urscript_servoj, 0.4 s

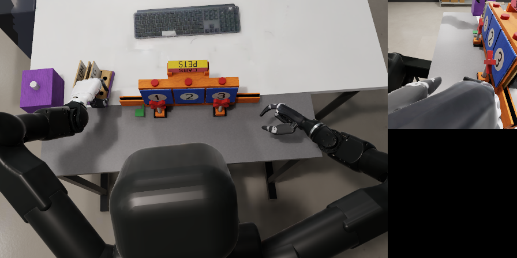R joints -68 -82 106 -12 57 -15 -10, 389 -238 167, -7 89 -45, 100 8 0, 33, tips -22 89 168, -23 141 175, -27 102 120, -46 104 116, -64 103 111. L joints -106 50 -143 -10 -64 14 40, 500 258 146, 16 -33 -93, 98 12 13, 25, tips -6 92 164, -5 138 175, 7 100 122, 26 105 118, 44 108 116. Camera 55 -34 1146, 31 1 -95, -2 -100 -2
servoj([-1.1920, -1.4353, 1.8441, -0.2170, 0.9919, -0.2571, -0.1752]) # right
rq_move(167) # right
set_thumb([-0.022, 0.089, 0.168]) # right
set_index([-0.023, 0.141, 0.175]) # right
set_middle([-0.027, 0.102, 0.120]) # right
set_ring([-0.046, 0.104, 0.116]) # right
set_little([-0.064, 0.103, 0.111]) # right
servoj([-1.8431, 0.8766, -2.4892, -0.1738, -1.1125, 0.2429, 0.6972]) # left
rq_move(188) # left
set_thumb([-0.006, 0.092, 0.164]) # left
set_index([-0.005, 0.138, 0.175]) # left
set_middle([0.007, 0.100, 0.122]) # left
set_ring([0.026, 0.105, 0.118]) # left
set_little([0.044, 0.108, 0.116]) # left

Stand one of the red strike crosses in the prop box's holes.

servoj([-1.2012, -1.4370, 1.8430, -0.2245, 0.9972, -0.2424, -0.1749]) # right
rq_move(150) # right
servoj([-1.8187, 0.8863, -2.4811, -0.2008, -0.7800, 0.2616, 0.6883]) # left
rq_move(160) # left
set_thumb([-0.006, 0.091, 0.165]) # left
set_index([-0.005, 0.140, 0.175]) # left
